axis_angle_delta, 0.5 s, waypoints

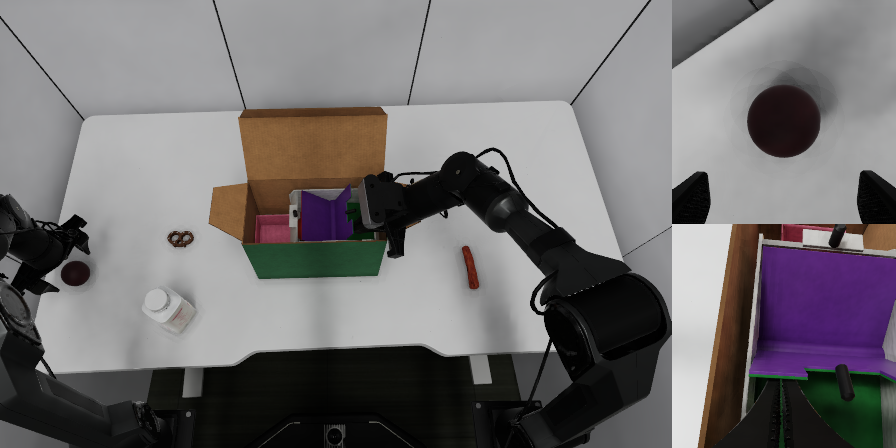R 325 -49 172, 2 65 -76, 99 7 8, 0. L 289 492 85, 2 6 -100, 87 -50 -2, 76. Camera 1 -1 880, 42 -1 -91, -1 -100 0

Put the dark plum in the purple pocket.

right position: 0.6 0.2 -0.1; rotation: 0.26 -0.72 -0.64 1.3
left position: 0.3 0.7 -0.1; rotation: 0.85 -0.43 -0.29 1.1; gripper: 7.7
